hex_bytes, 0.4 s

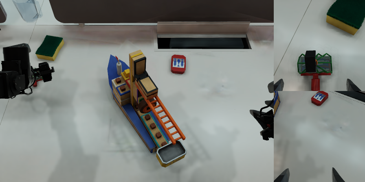R 307 531 317, -38 64 66, 86 -1 50, 51. L -354 660 523, -23 70 67, 95 1 32, 73. Camera 719, 0 82 57, 100 0 0

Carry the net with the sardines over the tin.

80080080080080080069E7EE7F49307EC80D7F529F
